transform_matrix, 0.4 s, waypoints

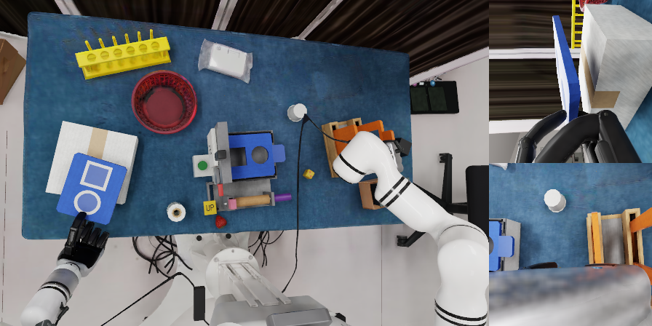R 433 -251 192, 30 22 -93, 14 -97 -19, 32, tips -11 96 120, -29 122 146, -26 72 85, -38 80 64, -56 81 57. L 281 427 107, 97 23 -4, -4 -3 -100, 8, tips 19 99 104, 47 114 133, 41 79 83, 54 82 67, 68 86 54. Camera 348 258 949, 6 -25 -97, 0 -97 25
right matrix: 0.945 0.137 0.296 0.433 0.073 -0.973 0.219 -0.251 0.318 -0.186 -0.930 0.192; gripper: 0.032; thumb: -0.011 0.096 0.120; index: -0.029 0.122 0.146; middle: -0.026 0.072 0.085; ring: -0.038 0.080 0.064; little: -0.056 0.081 0.057
left matrix: 0.230 -0.038 0.972 0.281 -0.973 -0.028 0.229 0.427 0.018 -0.999 -0.044 0.107; gripper: 0.008; thumb: 0.019 0.099 0.104; index: 0.047 0.114 0.133; middle: 0.041 0.079 0.083; ring: 0.054 0.082 0.067; little: 0.068 0.086 0.054

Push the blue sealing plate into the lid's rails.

right matrix: 0.960 -0.055 0.273 0.379 -0.205 -0.802 0.561 -0.163 0.188 -0.595 -0.781 0.206; gripper: 0.038; thumb: -0.011 0.097 0.119
left matrix: -0.198 -0.184 0.963 0.258 -0.975 -0.067 -0.213 0.328 0.104 -0.981 -0.166 0.146; gripper: 0.000
